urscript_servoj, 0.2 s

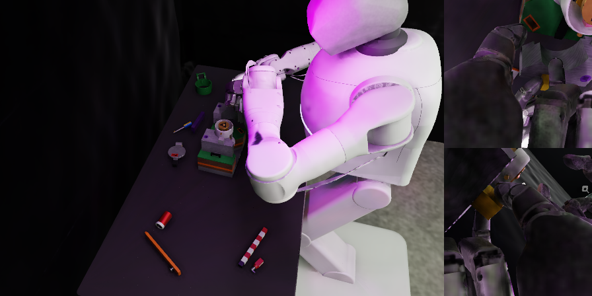R joints 14 -53 57 105 -85 -2 7, 407 -116 156, 8 86 -50, -100 9 0, 16, tips -46 -81 198, -44 -105 197, -28 -77 98, -6 -78 91, 12 -85 82. L joints 81 -36 5 116 -107 45 -25, 372 -23 195, 10 10 -99, 80 -60 2, 38, tips -50 73 197, -48 120 197, -26 79 99, -6 81 93, 13 87 83. Camera 227 890 994, 16 -67 -72, -97 -22 0
servoj([0.2371, -0.9292, 0.9981, 1.8332, -1.4859, -0.0340, 0.1221]) # right
rq_move(211) # right
set_thumb([-0.046, -0.081, 0.198]) # right
set_index([-0.044, -0.105, 0.197]) # right
set_middle([-0.028, -0.077, 0.098]) # right
set_ring([-0.006, -0.078, 0.091]) # right
set_little([0.012, -0.085, 0.082]) # right
servoj([1.4051, -0.6203, 0.0937, 2.0263, -1.8649, 0.7768, -0.4340]) # left
rq_move(155) # left
set_thumb([-0.050, 0.073, 0.197]) # left
set_index([-0.048, 0.120, 0.197]) # left
set_middle([-0.026, 0.079, 0.099]) # left
set_ring([-0.006, 0.081, 0.093]) # left
set_little([0.013, 0.087, 0.083]) # left

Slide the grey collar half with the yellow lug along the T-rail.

servoj([0.2539, -0.9234, 0.9856, 1.8227, -1.4880, -0.0241, 0.1322]) # right
rq_move(255) # right
rq_move(149) # left
set_thumb([-0.050, 0.074, 0.197]) # left
set_index([-0.048, 0.119, 0.197]) # left
